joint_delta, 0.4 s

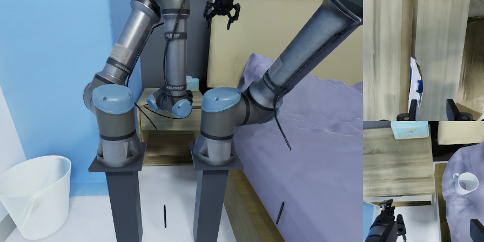R joints -73 -54 -110 -77 84 16, 379 -224 426, 50 2 -87, -1 -100 -3, 87. L joints 33 -57 145 -205 -52 37, 482 -29 -13, 70 1 -72, -71 -8 -70, 40. Camera -563 -1 375, 91 -7 -40, -6 -100 3

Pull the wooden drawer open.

L518555480440490569500
